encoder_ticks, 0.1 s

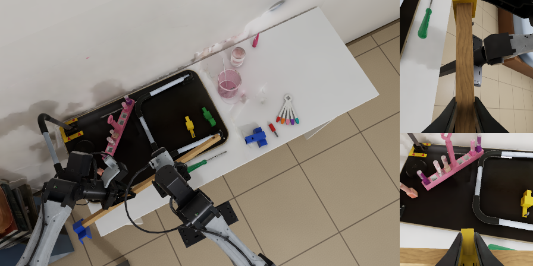R joints 17 41 53 -56 4 8, 216 -196 234, 71 14 -69, 15 -99 -4, 12. L joints -39 99 87 -65 52 24, 191 -76 211, -39 -70 -60, -78 -9 62, 16. Camera 15 -224 1249, 23 -12 -97, -45 -89 0
2245,2515,2656,1409,2099,2137,12,1604,3177,3034,1312,2644,2317,16

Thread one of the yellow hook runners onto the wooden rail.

2311,2528,2662,1412,2172,2206,0,1604,3177,3034,1313,2642,2317,0
